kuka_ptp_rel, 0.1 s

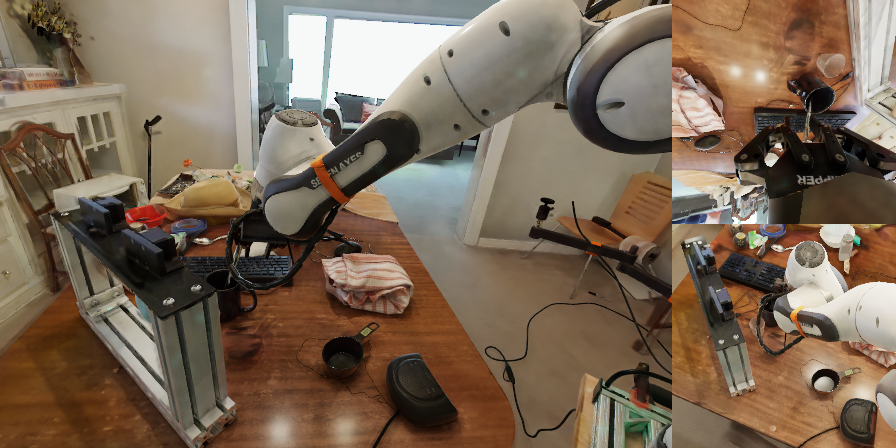R joints 17 33 -11 -99 -3 154 47, 762 82 172, 38 -6 -92, 55 82 18, 37. Camera 240 495 572, 54 -72 -44, -77 -63 8

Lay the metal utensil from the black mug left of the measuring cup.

PTP_REL {A1 0.99, A2 1.07, A3 -1.14, A4 1.87, A5 -0.16, A6 -1.07, A7 2.74}
